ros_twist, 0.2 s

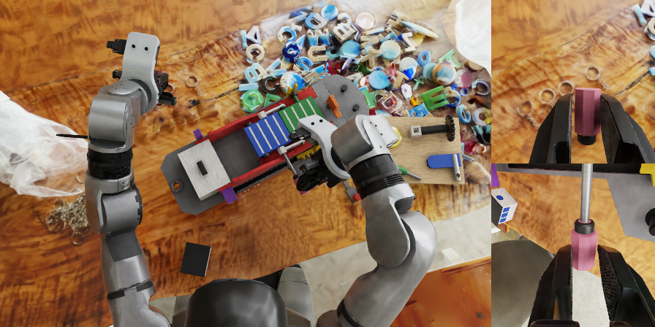R 255 -100 108, -26 43 -86, 43 -75 -50, 18. L 438 162 134, 62 -13 -77, -17 -99 4, 17. Camera 117 -2 846, 23 1 -97, 4 -100 0

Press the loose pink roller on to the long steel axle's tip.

right_twist: {linear: {x: 0.000, y: 0.000, z: 0.000}, angular: {x: 0.00, y: 0.00, z: 0.00}}
right_gripper: {position: 0.000}
left_twist: {linear: {x: 0.042, y: -0.123, z: -0.016}, angular: {x: -0.42, y: 0.09, z: 0.53}}
left_gripper: {position: 0.000}
